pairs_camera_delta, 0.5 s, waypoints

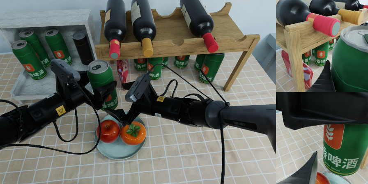R -60 18 535, -86 -14 50, 44 -71 55, 98. L -95 -37 493, 69 -47 55, 72 51 -47, 65. Camera 595, -3 -62 -79

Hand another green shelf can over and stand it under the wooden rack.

R: position x=-8 y=-2 z=-8 rotation rx=+0.5 ry=-1.7 rz=-1.2 grip=-39 | L: position x=+47 y=-11 z=-38 rotation rx=+4.7 ry=+8.2 rz=+4.3 grip=-15
